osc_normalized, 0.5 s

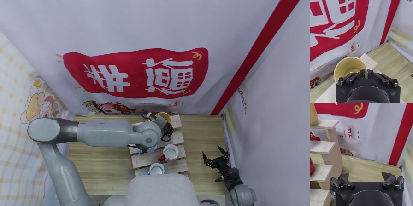R 302 -329 215, 79 22 -57, 27 -96 1, 89. L 403 -112 369, 43 -36 -83, -64 -77 0, 7. Camera 62 -28 1397, 41 -2 -91, -5 -100 -1

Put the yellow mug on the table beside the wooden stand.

[0.000, 0.000, 0.000, 0.000, 0.000, 0.000, -1.00, -0.002, 0.000, 0.195, -0.003, 0.000, 0.003, 1.00]
